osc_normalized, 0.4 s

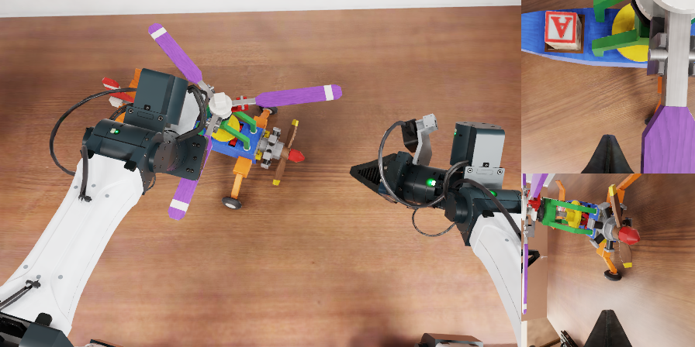R 301 -140 173, 42 76 -49, 0 -54 -84, 0. L 344 139 173, 38 -12 -92, -30 -95 0, 0. Camera 24 20 904, 36 0 -93, -3 -100 -1

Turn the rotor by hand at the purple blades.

[0.000, 0.000, 0.000, 0.000, 0.000, 0.000, 1.00, -0.026, -0.022, 0.250, 0.004, 0.007, -0.018, 1.00]
